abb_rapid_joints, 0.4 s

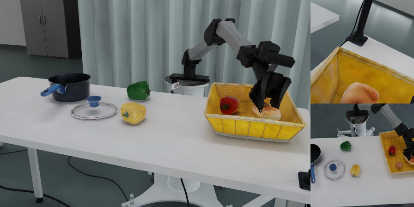R joints 37 149 125 0 19 -8, 588 368 72, 89 26 -37, 37 -89 25, 47. Camera 1599 301 441, -90 -27 -34, -29 96 0
MoveAbsJ [37.1,148.9,125.3,0.5,19.0,-7.8], vmax, fine, tool0;
g_MoveTo 46.7;

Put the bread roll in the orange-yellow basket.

MoveAbsJ [37.6,152.4,125.9,1.4,19.4,-7.6], vmax, fine, tool0;
g_MoveTo 41.0;
